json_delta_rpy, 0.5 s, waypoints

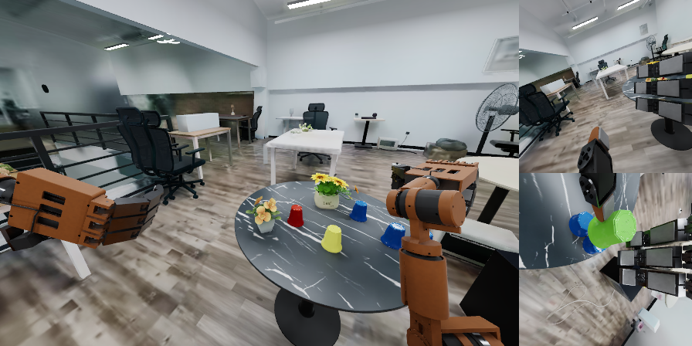R 591 -539 185, 0 0 -100, 35 94 0, 40, tips -132 -52 133, -151 -108 127, -115 -126 128, -93 -151 115. L 492 404 242, 94 27 -19, 32 -90 29, 87, tips -133 50 136, -179 148 125, -153 175 125, -127 201 113. Base. Camera 75 0 515, 92 1 -38, 1 -100 -1

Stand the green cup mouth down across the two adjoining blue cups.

{"right": {"position": {"x": -1.1, "y": 2.9, "z": -11.7}, "rotation": {"roll": 0.1, "pitch": -0.1, "yaw": 0.1}, "grip": 0.34, "thumb": {"thumb_x": -0.1, "thumb_y": 0.0, "thumb_z": 0.0}, "index": {"index_x": -0.3, "index_y": -0.3, "index_z": 0.1}, "middle": {"middle_x": 0.4, "middle_y": 0.3, "middle_z": 0.0}, "ring": {"ring_x": 0.2, "ring_y": 0.2, "ring_z": 0.0}}, "left": {"position": {"x": 0.0, "y": 0.1, "z": 0.0}, "grip": 0.71, "thumb": {"thumb_x": 0.1, "thumb_y": -0.3, "thumb_z": 0.3}, "index": {"index_x": -0.5, "index_y": 0.4, "index_z": -0.2}, "middle": {"middle_x": -0.3, "middle_y": 0.3, "middle_z": -0.1}, "ring": {"ring_x": -0.1, "ring_y": 0.1, "ring_z": 0.0}}}
